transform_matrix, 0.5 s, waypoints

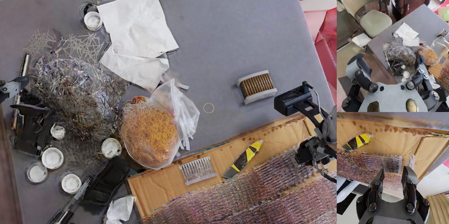R 399 -246 33, -11 17 -98, 54 -82 -20, 48. L 461 339 247, 80 -23 -56, -28 -96 -1, 120. Camera 186 12 1052, 26 3 -96, 11 -99 0
right matrix: 0.837 0.535 -0.112 0.399 0.547 -0.820 0.170 -0.246 0.000 -0.204 -0.979 0.033; gripper: 0.048
left matrix: 0.531 -0.282 0.799 0.461 -0.163 -0.959 -0.231 0.339 0.832 -0.008 -0.555 0.247; gripper: 0.120

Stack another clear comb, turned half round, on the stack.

right matrix: 0.837 0.535 -0.112 0.397 0.547 -0.820 0.171 -0.247 0.000 -0.204 -0.979 0.019; gripper: 0.025
